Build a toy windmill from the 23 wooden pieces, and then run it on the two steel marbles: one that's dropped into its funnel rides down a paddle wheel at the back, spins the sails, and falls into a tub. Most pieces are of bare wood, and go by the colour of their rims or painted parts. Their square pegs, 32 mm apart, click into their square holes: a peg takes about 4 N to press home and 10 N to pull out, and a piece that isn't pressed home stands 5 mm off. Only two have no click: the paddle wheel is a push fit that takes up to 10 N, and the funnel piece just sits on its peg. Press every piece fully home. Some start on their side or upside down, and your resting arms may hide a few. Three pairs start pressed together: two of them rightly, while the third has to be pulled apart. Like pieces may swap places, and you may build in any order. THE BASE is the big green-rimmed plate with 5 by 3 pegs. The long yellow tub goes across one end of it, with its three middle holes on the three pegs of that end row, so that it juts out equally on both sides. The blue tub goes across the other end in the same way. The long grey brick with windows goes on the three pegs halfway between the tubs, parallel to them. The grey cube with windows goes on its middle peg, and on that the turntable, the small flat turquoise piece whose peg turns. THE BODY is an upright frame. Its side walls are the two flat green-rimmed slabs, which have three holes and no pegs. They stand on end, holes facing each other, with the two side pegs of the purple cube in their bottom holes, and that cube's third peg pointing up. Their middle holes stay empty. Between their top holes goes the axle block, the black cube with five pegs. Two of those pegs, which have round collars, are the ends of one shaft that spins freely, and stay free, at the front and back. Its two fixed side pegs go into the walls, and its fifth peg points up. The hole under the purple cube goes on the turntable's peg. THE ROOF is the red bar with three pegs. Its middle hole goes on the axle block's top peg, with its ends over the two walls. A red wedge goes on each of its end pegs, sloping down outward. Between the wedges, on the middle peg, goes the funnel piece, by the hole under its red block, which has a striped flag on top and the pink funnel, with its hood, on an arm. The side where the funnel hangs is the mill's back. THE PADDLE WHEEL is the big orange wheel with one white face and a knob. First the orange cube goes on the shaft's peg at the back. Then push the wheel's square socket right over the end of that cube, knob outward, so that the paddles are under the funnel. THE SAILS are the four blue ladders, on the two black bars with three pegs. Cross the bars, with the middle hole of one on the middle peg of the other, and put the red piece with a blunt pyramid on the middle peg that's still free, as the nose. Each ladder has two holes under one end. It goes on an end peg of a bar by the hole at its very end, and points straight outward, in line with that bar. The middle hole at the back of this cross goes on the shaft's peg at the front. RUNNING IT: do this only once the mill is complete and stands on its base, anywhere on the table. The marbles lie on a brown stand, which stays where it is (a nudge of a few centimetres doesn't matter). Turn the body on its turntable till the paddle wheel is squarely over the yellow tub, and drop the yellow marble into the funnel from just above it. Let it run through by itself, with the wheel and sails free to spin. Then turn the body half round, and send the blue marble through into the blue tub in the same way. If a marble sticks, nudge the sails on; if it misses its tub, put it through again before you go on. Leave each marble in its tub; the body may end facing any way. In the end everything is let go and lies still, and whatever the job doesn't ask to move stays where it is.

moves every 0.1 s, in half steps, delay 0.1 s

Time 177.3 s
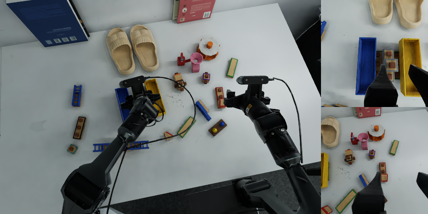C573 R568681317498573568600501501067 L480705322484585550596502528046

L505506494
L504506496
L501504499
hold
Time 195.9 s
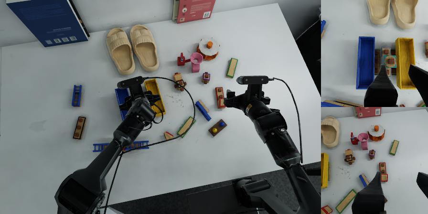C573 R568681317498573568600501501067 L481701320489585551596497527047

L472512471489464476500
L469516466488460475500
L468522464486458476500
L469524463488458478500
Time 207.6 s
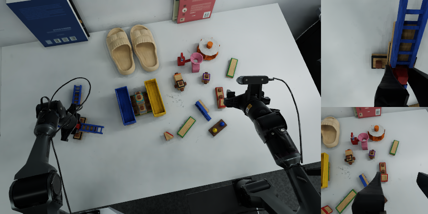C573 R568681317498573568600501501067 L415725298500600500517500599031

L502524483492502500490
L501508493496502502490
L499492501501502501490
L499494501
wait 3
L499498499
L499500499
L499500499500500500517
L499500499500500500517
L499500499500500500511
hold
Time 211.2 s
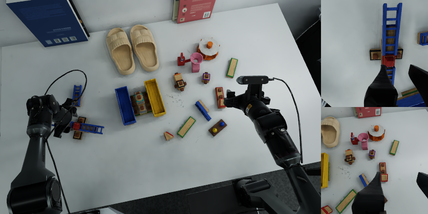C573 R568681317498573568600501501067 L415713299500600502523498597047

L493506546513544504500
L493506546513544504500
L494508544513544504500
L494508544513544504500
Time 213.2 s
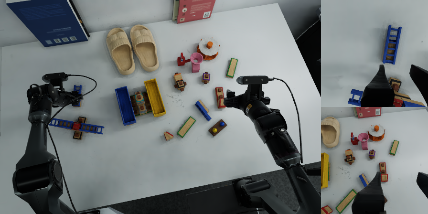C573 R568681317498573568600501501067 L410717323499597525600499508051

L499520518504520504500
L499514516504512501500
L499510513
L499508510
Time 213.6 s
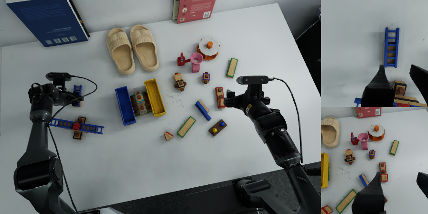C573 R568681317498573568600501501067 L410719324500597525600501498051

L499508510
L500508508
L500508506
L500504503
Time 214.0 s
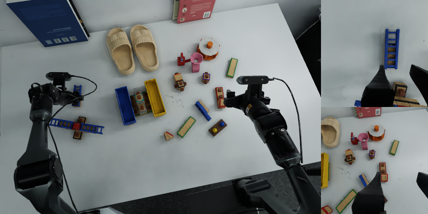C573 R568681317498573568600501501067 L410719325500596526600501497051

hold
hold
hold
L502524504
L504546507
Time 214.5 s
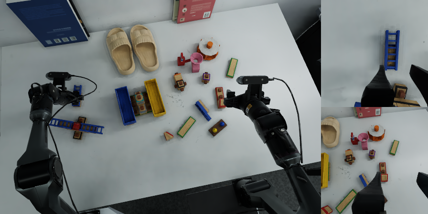C573 R568681317498573568600501501067 L410720326500596527600500498051

L504554507
L504552504
L503540506
L503532506
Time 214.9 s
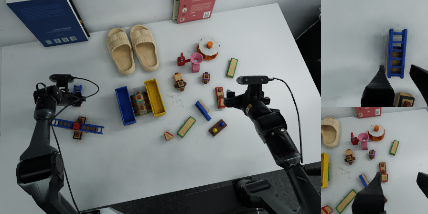C573 R568681317498573568600501501067 L409728327500596527600500498051

L504520501
L504512498
L506506497499502499466
L506504497499502499466
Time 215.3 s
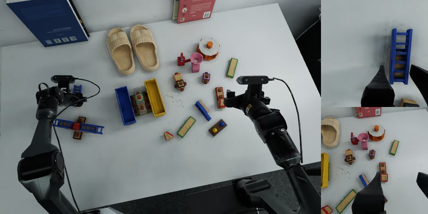C573 R568681317498573568600501501067 L409731328500596527600500498044

L506504497497502500481
L503502497497500500487
L503502497497500500487
L503502497497500500487
L503484497
L503464497
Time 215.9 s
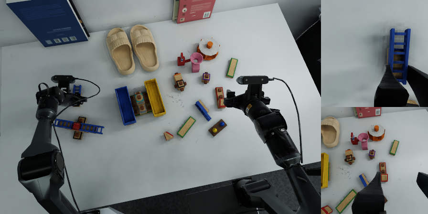C573 R568681317498573568600501501067 L409731328500596527600500498031

L503450497
L500438500
L497448503
L497462503504500504490
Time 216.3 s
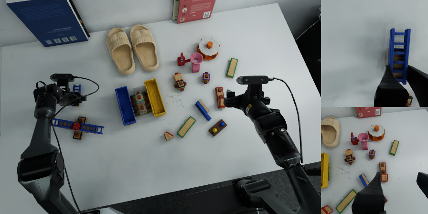C573 R568681317498573568600501501067 L410726327502597524600499498031

L496476502
L496480502
L496482502
L496482502
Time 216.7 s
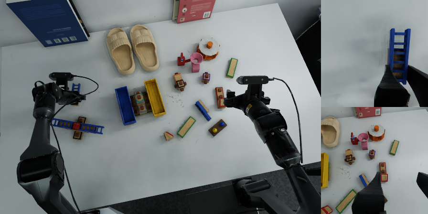C573 R568681317498573568600501501067 L410724327501597525600499498031

L499484501
L499490501
L500496500
hold
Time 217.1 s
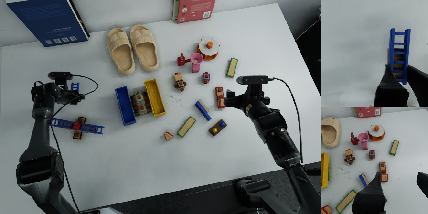C573 R568681317498573568600501501067 L410723327500597526600500498031

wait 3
L506486476501506499490
L514472450501512499490
L515472449501514499490
L518474448501514499490
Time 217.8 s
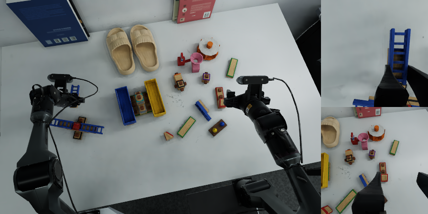C573 R567681317498573568600501501067 L411719322501597526600501494031

L517480450501512499490
L517484453501510499490
L513488463503508497490
L513496471503508497490
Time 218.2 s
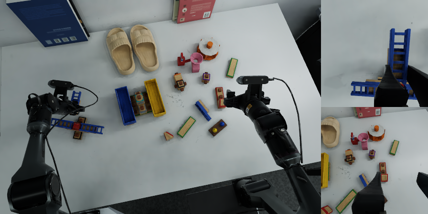C573 R567681317498573568600501501067 L414714314502597525599501487031

L515502475503506497490
L513506480
L512506484503504497490
L509506487
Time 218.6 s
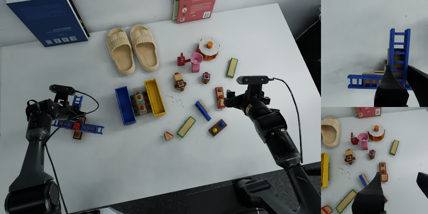C573 R567681317498573568600501501067 L416714309504597526599501484031

L510506490
L508510494
L507516498
L507514501
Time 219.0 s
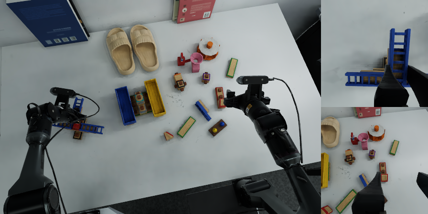C573 R567681317498573568600501501067 L417714307504596526599501483031

L506510503
L506508503
L506508503
L506508503
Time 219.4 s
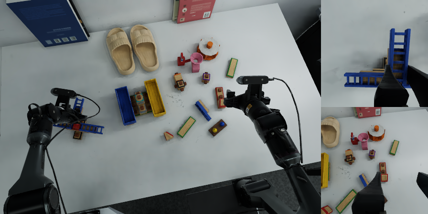C573 R567681317498573568600501501067 L417715307504596526599501483031

L506506503
L504506501
L501506501
L500504500
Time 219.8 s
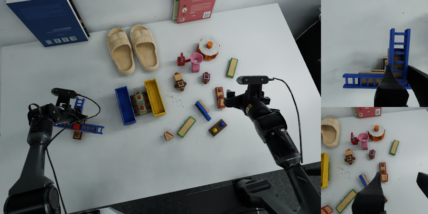C573 R567681317498573568600501501067 L417715307505596527598500483031

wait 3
L500506500
L501508499
L500516500
L501522501
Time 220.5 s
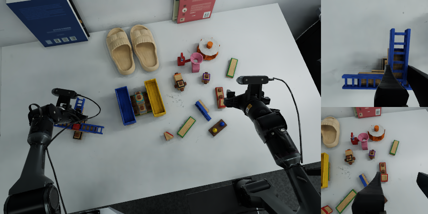C573 R567681317498573568600501501067 L418716307505596527598500483031

L501526501
L501524501
L501520501
L500520500
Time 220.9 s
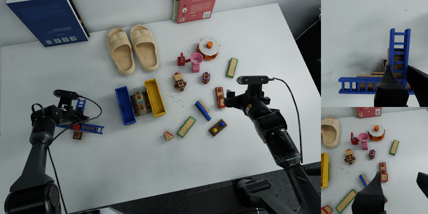C573 R567681317498573568600501501067 L418719307505596527599500483031

L501520499
L500520500
L500514500
L500508500
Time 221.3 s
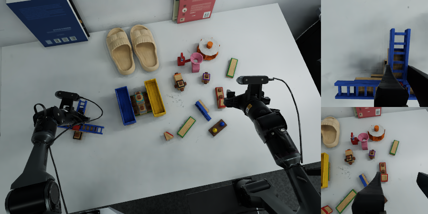C573 R567681317498573568600501501067 L418722307505596527599500483031

L500506500
hold
hold
hold
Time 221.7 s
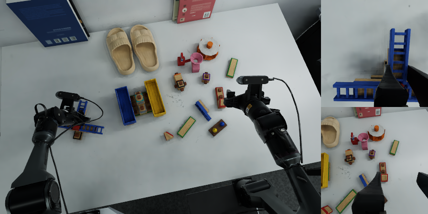C573 R567681317498573568600501501067 L418723307505596527598500483031

hold
hold
L501500499
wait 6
L500502500
L500504500
L500506500
L500508500
L500510500
L497514500500504500490
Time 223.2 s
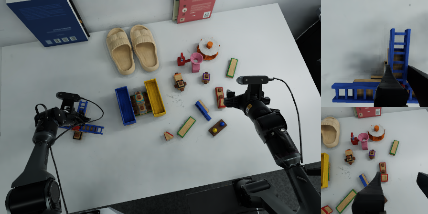C573 R567681317498573568600501501067 L418724307505596527598500483031

L497518500
L498528490494504500490
L498530485490502499490
L498534479487500499490
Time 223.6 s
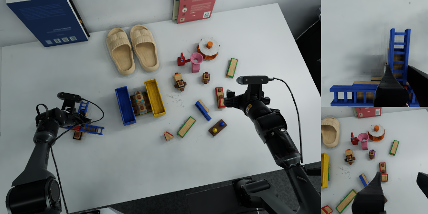C573 R567681317498573568600501501067 L418726307505596527598500481031

L499532480487500499490
L499528480489500498490
L498526482490500499490
L498524482490502499490
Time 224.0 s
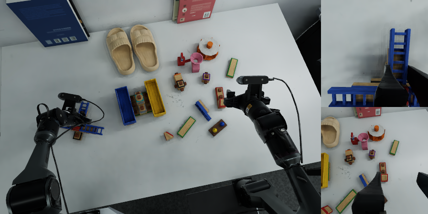C573 R567681317498573568600501501067 L418727307506596527598500480031

L496508493497500500490
L494492503503498500490
L496492504
L497496503
L497496503
L497494503
L497496503
L497496503
L497496503
L499496501
L499496501
L499496501
L499496501
L499496501
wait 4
L500498500
L501498499500502500490
L501498499500502500517
L501498499500502500517
L501500499500500500511
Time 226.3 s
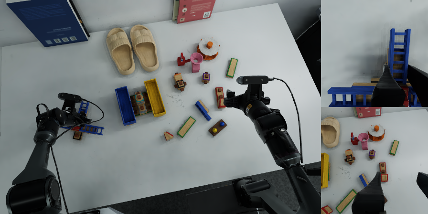C573 R567681317498573568600501501067 L418727307506596527598500480041

hold
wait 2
L497456492
L495412485
L495424487
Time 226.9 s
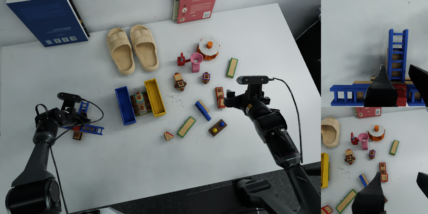C573 R567681317498573568600501501067 L418723306506596527598499480047

L494456495
L494488497
L493498499
L494498500
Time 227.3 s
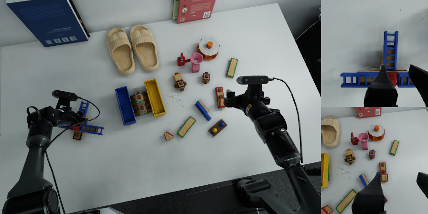C573 R567681317498573568600501501067 L418716305507596527598499480047

L494498500
L496498502
L496498502
hold
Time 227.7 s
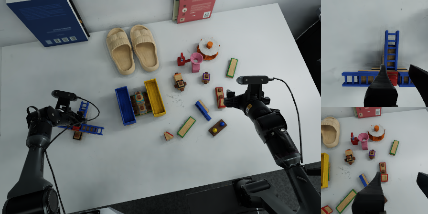C573 R567681317498573568600501501067 L418715305506596527598499480047

hold
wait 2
R505522521507496493493
R507542542514492485493
R510546545515490484500
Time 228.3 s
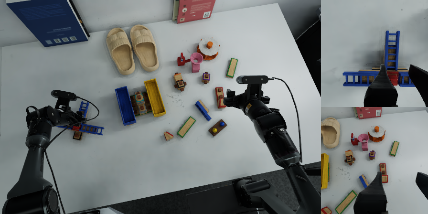C573 R567682319498572570600500503063 L417715305506596527598500480047

R499558540514484483493
R486566536515476484493
R485552525511480488500
R473554511505474494494
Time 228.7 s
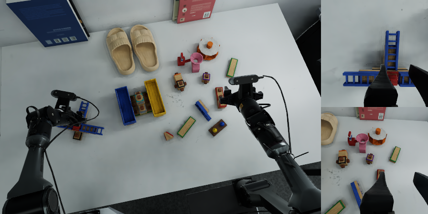C573 R567691326498566575599490511055 L417715305506596527598500480047

R462560503503470497494
R466554498501474496500
R461558489497472500500
R457560479494470503500
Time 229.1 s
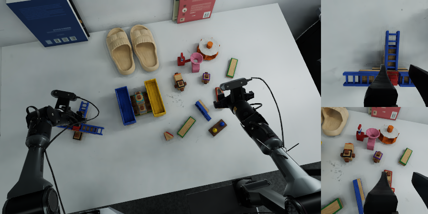C573 R562700327488565575596488525049 L417715305506596527598500480047

R461554477494472503500
R458554469492472506500
R459552465489472506500
R461550463489474506500
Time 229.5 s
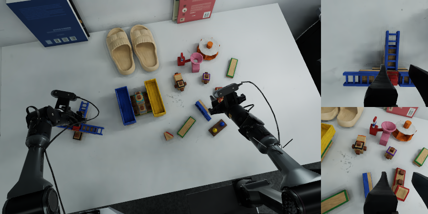C573 R555708324476566571591490540049 L417715305506596527598500480047

R474536473490482505500
R479530472492486503500
R484528474492490506500
R483528471490488505500
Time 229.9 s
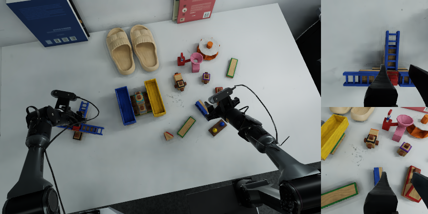C573 R551712320467567566587495548049 L417715305506596527598500480047

R486526474492490503500
R488522478493490502500
R489522479493492502500
R491520478493494502500
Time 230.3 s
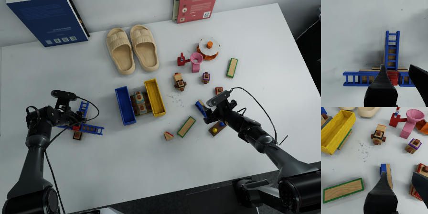C573 R548715317462569562584499554049 L417715305506596527598500480047

R491520478493494502500
R492520479494494503500
R494516483496494502500
R497512486
